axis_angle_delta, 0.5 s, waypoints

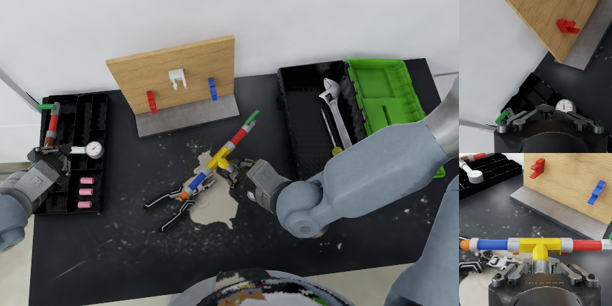R 379 -11 95, 56 42 -71, 65 -76 7, 24. L 455 356 168, 72 -10 -68, -60 -58 -55, 0. Camera 111 15 940, 34 -4 -94, -12 -99 0

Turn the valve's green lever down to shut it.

right position: 3.8 -1.4 2.8; rotation: -0.24 -0.37 0.90 33.4; gripper: 0.0
left position: 0.0 0.0 0.0; rotation: 0.11 0.65 0.76 0.1
